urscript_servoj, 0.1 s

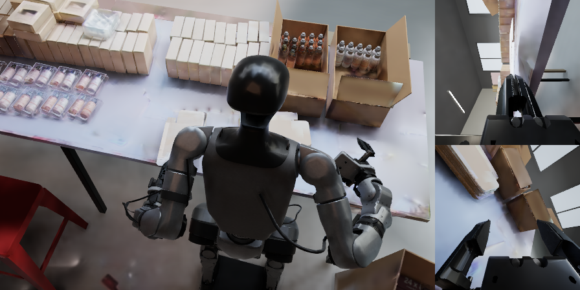R joints 45 -32 -29 -24 -6 -34 26, 174 -239 108, 87 35 -34, 47 -43 77, 80. L joints 57 9 23 -1 86 -32 66, 51 241 33, 100 3 -1, -1 0 -100, 2. Camera -481 -44 1034, 53 14 -84, 26 -97 0
servoj([0.7887, -0.5602, -0.5121, -0.4143, -0.1099, -0.5997, 0.4566]) # right
rq_move(1) # right
servoj([0.9913, 0.1495, 0.3985, -0.0214, 1.5032, -0.5581, 1.1455]) # left
rq_move(249) # left

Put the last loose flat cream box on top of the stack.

rq_move(0) # right
servoj([1.0080, 0.1652, 0.4116, -0.0825, 1.4732, -0.5805, 1.1077]) # left
rq_move(255) # left
